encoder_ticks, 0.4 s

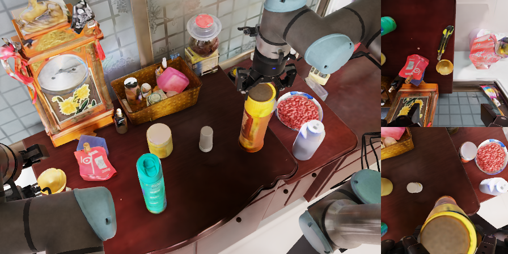R joints 94 -112 104 -82 -90 -151, 321 -193 361, 0 0 -100, -41 -91 0, 75. L joints 72 -125 112 -104 -82 -16, 381 402 427, 47 0 -88, 1 100 0, 88. Camera -98 252 1118, 47 -27 -84, -49 -87 0
3115,779,3230,1114,1024,326,75,2865,623,3321,870,1116,1869,88

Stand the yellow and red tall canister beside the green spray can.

3112,774,3229,1115,1027,-107,35,2865,623,3321,870,1116,1869,87
